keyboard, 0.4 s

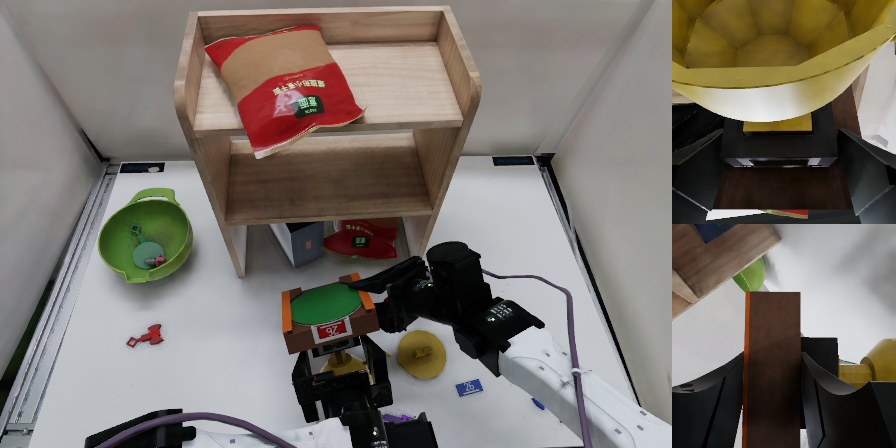R 53 652 301, -64 59 49, 23 75 -62, 40. L 10 665 224, -16 47 87, -97 7 -22, 88. Camera 831, 1 83 56, 100 -2 0

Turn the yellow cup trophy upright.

R> x40
